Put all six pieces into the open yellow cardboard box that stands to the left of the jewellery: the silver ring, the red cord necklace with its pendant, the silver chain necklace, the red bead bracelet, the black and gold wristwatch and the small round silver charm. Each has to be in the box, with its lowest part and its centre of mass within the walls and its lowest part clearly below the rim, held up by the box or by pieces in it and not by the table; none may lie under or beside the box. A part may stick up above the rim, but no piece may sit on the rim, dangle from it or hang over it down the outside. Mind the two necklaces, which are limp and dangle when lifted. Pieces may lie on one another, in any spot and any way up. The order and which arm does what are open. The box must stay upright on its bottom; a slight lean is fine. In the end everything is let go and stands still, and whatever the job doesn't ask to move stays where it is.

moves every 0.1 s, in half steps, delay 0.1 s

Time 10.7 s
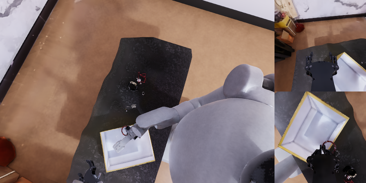C579 R487721217472592473429499571007e580664264 L429699182429559538548502588070e550657128

R485608436504494496494
R497614463504500494494
R495602489507498496494
R494576496505498497494
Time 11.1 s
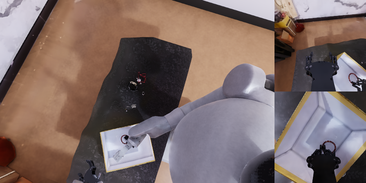C579 R486742206475593473428501569007e570662260 L429699182429559538548502588070e550657128

R493554504505498497494
R491536505504500500514
R494526505504500500514
R496512504502500499511
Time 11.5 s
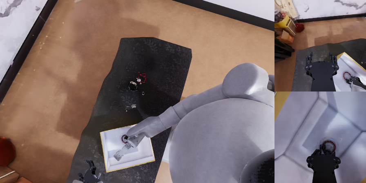C579 R486751206476594475428500569017e564661263 L429699182429559538548502588070e550657128

R494504505
R496500504
R497500504
R497500504
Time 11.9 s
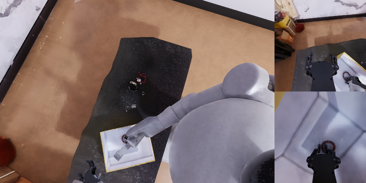C579 R485751206476594475428500569019e562660263 L429699182429559538548502588070e550657128

R497500504
R497500504
hold
hold
hold
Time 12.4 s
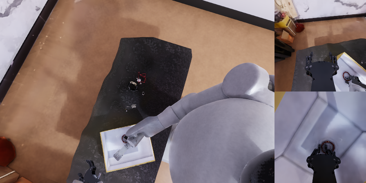C579 R485750207476594475428500569019e563661264 L429699182429559538548502588070e550657128

hold
R502482504
R503462505499500503500
R504434507
R510418511497498504500
R507398523494498505515
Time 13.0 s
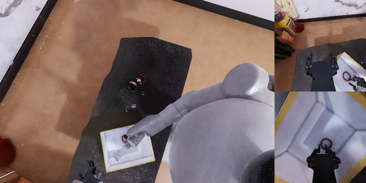C579 R485739209475593475428499569019e565662269 L429699182429559538548502588070e550657128

R513388534494500505515e516502572
R519402564500508500510
R523416589504514496500
R548450617504526485500e600516436
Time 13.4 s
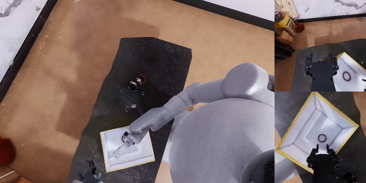C579 R487721217472593474428498569033e572663275 L429699182429559538548502588070e550657128

R561470648505536479500e594510459
R567500668508540476500e582506485
R566522662507538479500e565502510
R552536635507530483500
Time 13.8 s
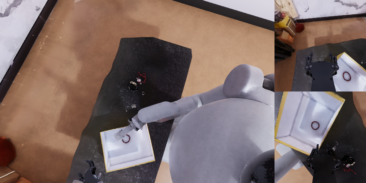C579 R497720245480597484445502583033e585665271 L429699182429559538548502588070e550657128

R543540617508524485500
R541544616508524485500
R543550615507524483500
R542556613507524483500
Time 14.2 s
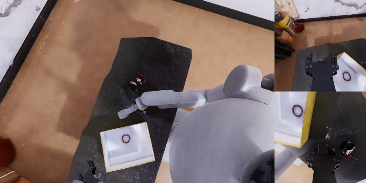C579 R504728269487599492460502592033e590664276 L429699182429559538548502588070e550657128

R541560612508524485500
R536564598507522487500
R532568585505520488500
R521560554504516489500
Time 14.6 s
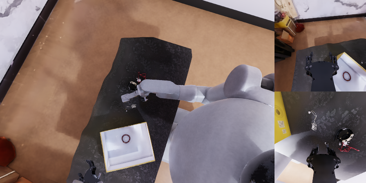C579 R512741289496600499475500597033e590664277 L429699182429559538548502588070e550657128

R511548535503512492500
R504534516500508496500
R503528510501506497500
R499514503
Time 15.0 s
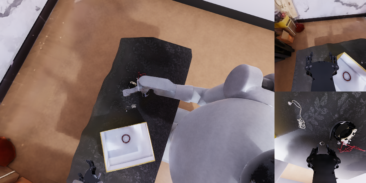C579 R513749295500600501481499598033e587664275 L429699182429559538548502588070e550657128

R499504498
hold
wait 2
R501510497
R503522496
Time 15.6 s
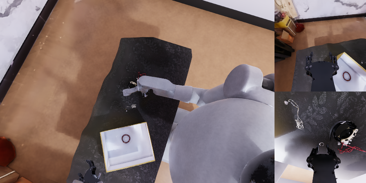C579 R513751295500600501482499598033e586665274 L429699182429559538548502588070e550657128

R503522496
R503518496
R501512497
R502510499
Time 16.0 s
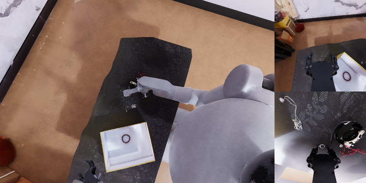C579 R514755295500600501482499598033e585665272 L429699182429559538548502588070e550657128

R500504500
R502504499
R504504498
R504504498
R504504498
R504504498
R504504498
R504504498
R504504498498500501493
R504506498498500501493
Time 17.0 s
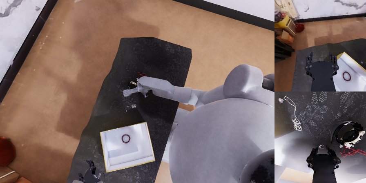C579 R513755295499600501482499598031e585665272 L429699182429559538548502588070e550657128

R505506497499500498469
R506506495499500498472
R502504495499500498483
R503504496499500498482
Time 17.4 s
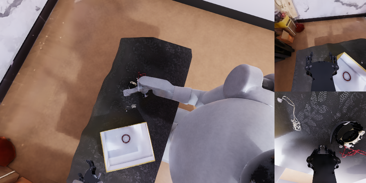C579 R513755295499600501482499598018e585665272 L429699182429559538548502588070e550657128

R502488495499496503482
R502474495498494505490
R500454496497492508490
R499444494498490510490
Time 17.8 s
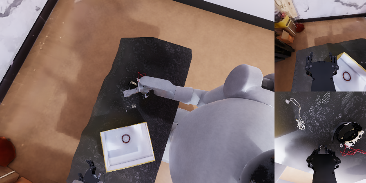C579 R513750293497600498479501598018e589664273 L429699182429559538548502588070e550657128

R497442486499488512490
R497444477499488512490e542494521
R500468487501494506490e526496516
R503490501
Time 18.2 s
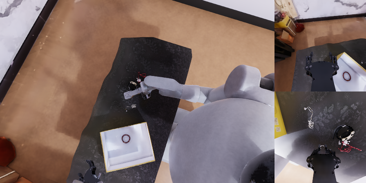C579 R513740289490599497472500596018e595664276 L429699182429559538548502588070e550657128

R502498504
R500498504
hold
R500498504
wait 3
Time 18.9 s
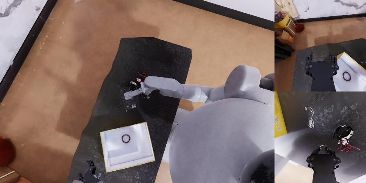C579 R513740289490599497472500596018e596664277 L429699182429559538548502588070e550657128

hold
R493488481499494503490
R485478461498488505490
R476464434495482507490
R470454419493480508490
R460444404494476510490
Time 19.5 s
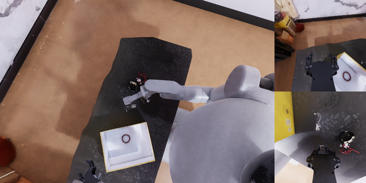C579 R509734278487599493462502592018e595664277 L429699182429559538548502588070e550657128

R454438396493472513490
R450442388493470513490
R450448384493472513490e454502507
R447456377491472513490e449502497
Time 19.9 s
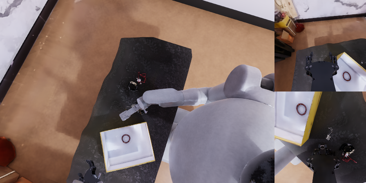C579 R501723255482597484444503583018e590664276 L429699182429559538548502588070e550657128

R447464381493470513490
R448478374492470511490
R448488374493470513490
R450512375492470511490
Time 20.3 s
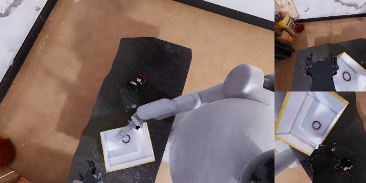C579 R491718231477594476428501570018e580664271 L429699182429559538548502588070e550657128

R454534378492472511490e448492459
R465568399496482504490e449488461
R468594424503490501490
R482594446503496496490
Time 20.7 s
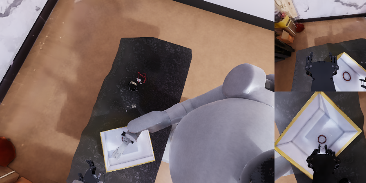C579 R483732210477592469420500560018e570662264 L429699182429559538548502588070e550657128

R487584471505498497490
R489564492506498499490
R491548500506498499490
R490530498504498500514
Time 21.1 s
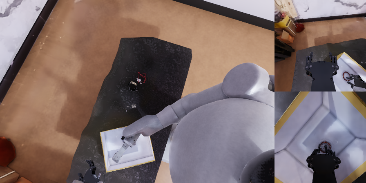C579 R482746206479593471420501560018e560660264 L429699182429559538548502588070e550657128

R491522500504498500514
R492508502503498501512
R493500504
R495498503
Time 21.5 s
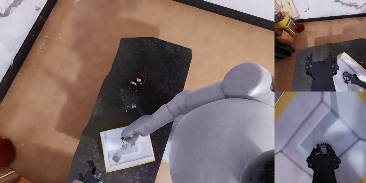C579 R482749206480594472419500559031e555658266 L429699182429559538548502588070e550657128

R496500500
hold
hold
hold
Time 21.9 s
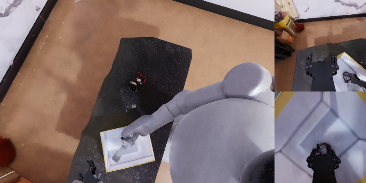C579 R481749206480594473419500559031e555658266 L429699182429559538548502588070e550657128

hold
R501478502496500502500
R501458506
R505434513496502504500
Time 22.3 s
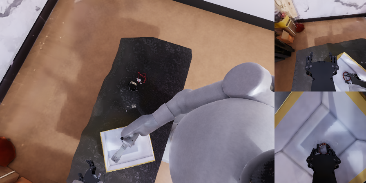C579 R481742206478593471419500559031e557659271 L429699182429559538548502588070e550657128

R505414515492500506500
R508400534490500507515
R507392555490502507515
R508422590498518496510
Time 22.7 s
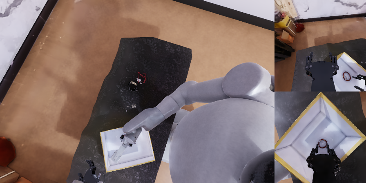C579 R482722215475591466421500561044e563660279 L429699182429559538548502588070e550657128

R509454619509532487500e546512506
R508482631513536482500e561524449
R517496631509542478500e556522429
R527518643509548473500e549516437
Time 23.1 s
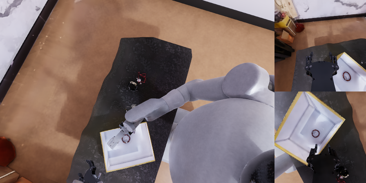C579 R482718235477595478432500573045e569662279 L429699182429559538548502588070e550657128

R537534649511550472500e542510454
R551566615510546475500
R559588585511542477500
R555598555507536479500
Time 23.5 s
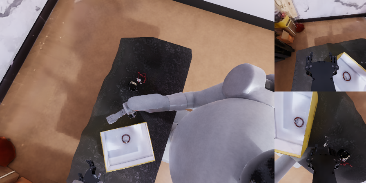C579 R489729261487599493459501591045e575664269 L429699182429559538548502588070e550657128

R547602548508534480500
R531582531505526484500
R522562516503520487500
R507540514503514492500
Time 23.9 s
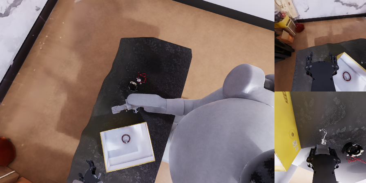C579 R496747269497600499479500598045e574663261 L429699182429559538548502588070e550657128

R505530513504510494500
R501514506503506496500
R503504501
hold
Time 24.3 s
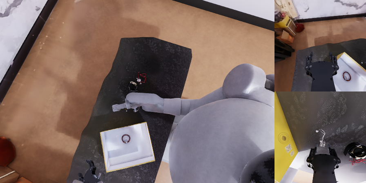C579 R496750270499600500481500598045e572663261 L429699182429559538548502588070e550657128

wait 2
R501510502500500500500
R501520502
R501522502
R499516503
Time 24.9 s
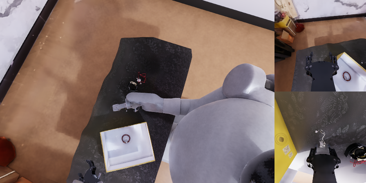C579 R497753270499600500481500598045e571662262 L429699182429559538548502588070e550657128

R498512501
R498508501
R498506501500500500490
R500504500499500498490
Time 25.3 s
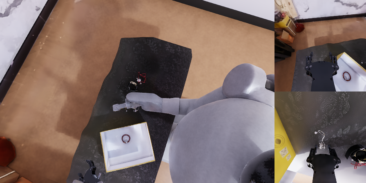C579 R496754271499600500482499598040e570662262 L429699182429559538548502588070e550657128

R504504498499500498460
R505506497499500498462
R505504497500500500475
R504504498500498500479
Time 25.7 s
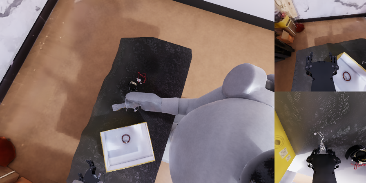C579 R496755271499600500482500598021e570662262 L429699182429559538548502588070e550657128

R504504498500498500479
R504502500499500498479
R504502500
R504502500
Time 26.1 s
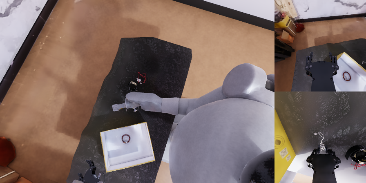C579 R496755270499600500482500598021e570662262 L429699182429559538548502588070e550657128

R504502500
R503502501
R503502501
R503484501500496504490
R503466501497490508490
R499446498498486514490
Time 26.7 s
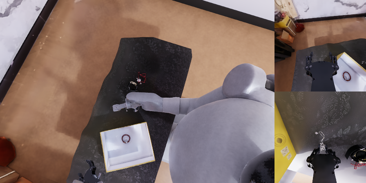C579 R496750270495600498477501597021e574663265 L429699182429559538548502588070e550657128

R498434496498484519490
R500458496499490512490
R501486502
R498496501
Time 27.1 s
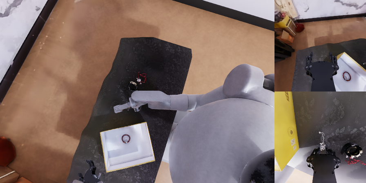C579 R497744269489599497471500596021e580664268 L429699182429559538548502588070e550657128

R498496501
R498496501
hold
hold
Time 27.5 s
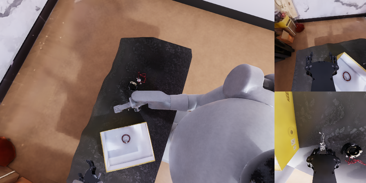C579 R496744269489599497471500596021e581664269 L429699182429559538548502588070e550657128

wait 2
R497476495497494504490
R495454491494490510490
R492426488491484518490
R490410480488480522490
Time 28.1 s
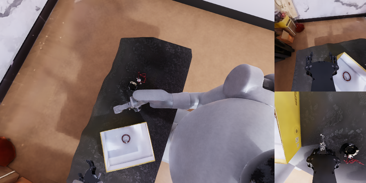C579 R495732266481598490463502593021e585664274 L429699182429559538548502588070e550657128

R479394472488476524490
R471384465487474527490
R458382456486474530490
R447386453486474530490
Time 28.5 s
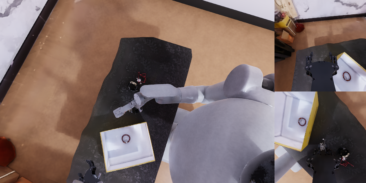C579 R489710258467591475447504584021e586664281 L429699182429559538548502588070e550657128

R440394443484474530490e467496528
R436398436484474530490e459496525
R449416421491476522490
R459426402495476516490
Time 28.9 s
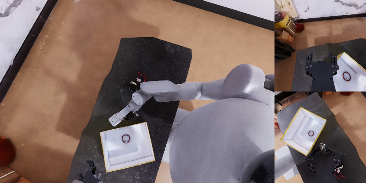C579 R480693246458582461434501575021e580663283 L429699182429559538548502588070e550657128

R483450378499476507490
R499472375506480499490e424486505
R513512375508480494490e435488495
R514542390512478494490
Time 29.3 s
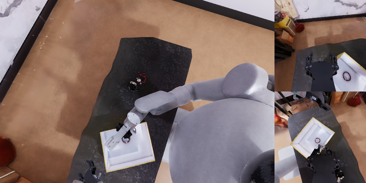C579 R480690218465584458422500563021e570662279 L429699182429559538548502588070e550657128

R513582415509486491490
R507606443510496493490
R509628469511500490490
R510632479510500488490
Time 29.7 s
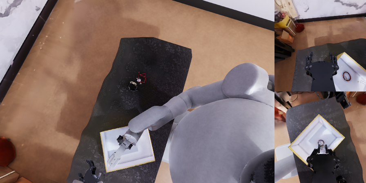C579 R481712209471588463420498559020e568662270 L429699182429559538548502588070e550657128

R505632493510500488490
R505632493508500489490
R504614494509500491490
R505596493507500492490e462488497
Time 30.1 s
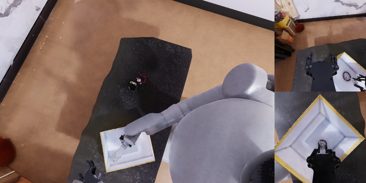C579 R482735208477592469420500560020e567662264 L429699182429559538548502588070e550657128

R497568499507500496490
R492550506506500499490
R494532501504498498516
R494522501504498498516
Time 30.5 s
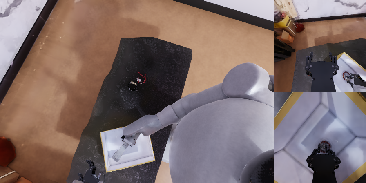C579 R483747207480594472420501560021e561660264 L429699182429559538548502588070e550657128

R492508502503500501513
R492500502
R496498500
R496498500
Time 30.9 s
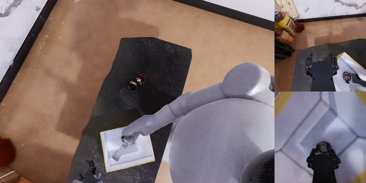C579 R482748207480594473420500560034e558659265 L429699182429559538548502588070e550657128

R496498500
R496498500
hold
hold
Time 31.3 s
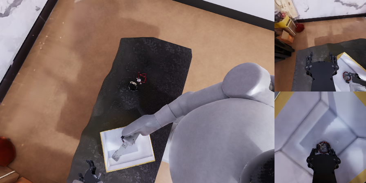C579 R481748207479594473420500560034e559659266 L429699182429559538548502588070e550657128

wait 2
R501480502496500502500
R500458504495500503500
R504434512492500506500
R505418515490500507500
R504404534488500508500
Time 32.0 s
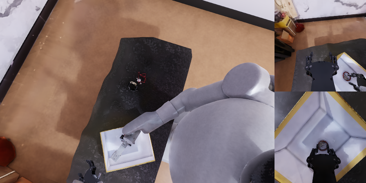C579 R481735209476591468420500560034e563661273 L429699182429559538548502588070e550657128

R500394549486500512500
R491424589488510513500
R489456615491520509500e551500570
R494488631492526506500
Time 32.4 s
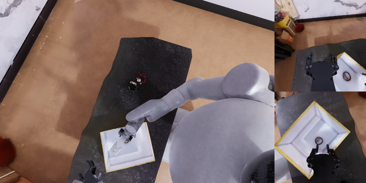C579 R479718224467586461424500565034e571661285 L429699182429559538548502588070e550657128

R495500632493526508500
R510512631496536497500
R518514628501548488500
R526516619502552486500
